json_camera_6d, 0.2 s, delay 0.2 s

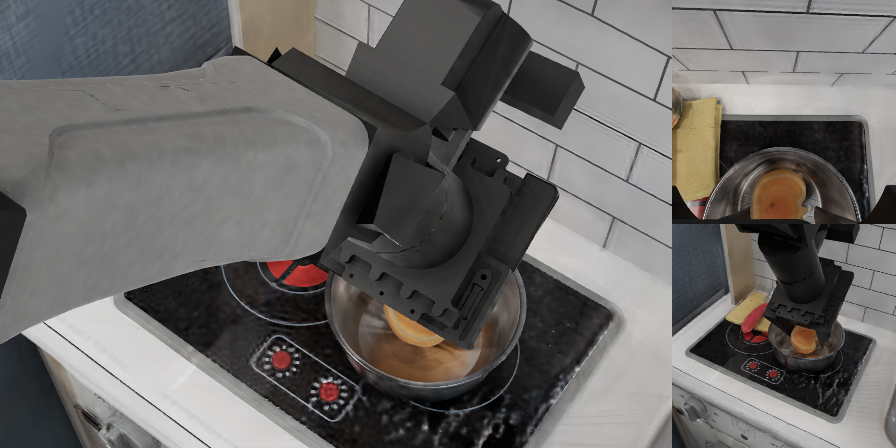R 54 51 650, 34 18 92, 80 46 -39, 54. Camera 596, 0 -58 -82
{"arm": {"position": [0.054, 0.051, 0.650], "rotation": [0.491, -0.871, -0.009, 0.802, 0.456, -0.386], "gripper": 0.054}}

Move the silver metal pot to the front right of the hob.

{"arm": {"position": [0.016, 0.008, 0.633], "rotation": [0.404, -0.915, -0.001, 0.789, 0.348, -0.507], "gripper": 0.044}}
